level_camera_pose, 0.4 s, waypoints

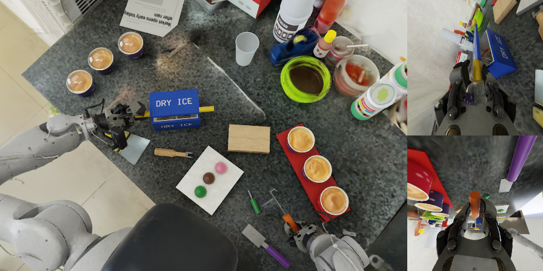R 270 1075 7, -18 93 31, -83 3 -56, 20. L -192 1048 359, 94 13 31, 4 87 -49, 24. Camera 1174, 0 97 26, 100 0 0
R567769252482593531417503444020 L452762340594513531504587451024

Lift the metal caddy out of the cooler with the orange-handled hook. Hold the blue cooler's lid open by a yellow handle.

R560764260475587543417504444000 L452758342594516529505579438022
